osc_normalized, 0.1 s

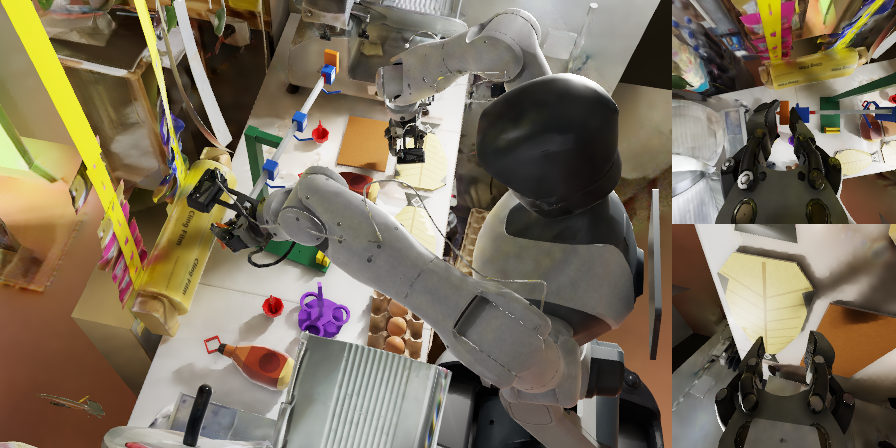R 332 -390 58, -17 -4 -98, 96 21 -17, 59. L 575 173 402, 70 -9 -71, -14 -99 -1, 12. Camera 239 700 1335, 14 -53 -84, -97 -26 1

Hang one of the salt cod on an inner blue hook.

[0.000, 0.000, 0.000, 0.000, 0.000, 0.000, 0.00, -0.002, -0.003, -0.002, 0.003, 0.010, 0.001, 0.58]
